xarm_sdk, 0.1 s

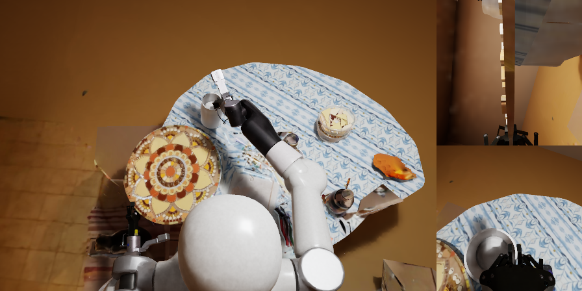R 706 -12 187, 68 17 -71, 33 -94 9, 8. L 312 381 -32, 99 7 7, 9 -22 -97, 6. Camera 12 22 1320, 39 -2 -92, -3 -100 1
right.set_servo_cartesian([706.2, -12.0, 186.7, 172.5, -44.0, 24.8])
right.set_gripper_position(103)
left.set_servo_cartesian([311.7, 381.3, -32.5, -85.7, -12.9, -86.9])
left.set_gripper_position(71)

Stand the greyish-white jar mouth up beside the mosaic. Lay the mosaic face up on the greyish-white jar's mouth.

right.set_servo_cartesian([708.7, -4.9, 187.2, 172.3, -44.6, 24.9])
right.set_gripper_position(0)
left.set_servo_cartesian([316.0, 385.1, -34.6, -85.5, -13.4, -87.8])
left.set_gripper_position(0)
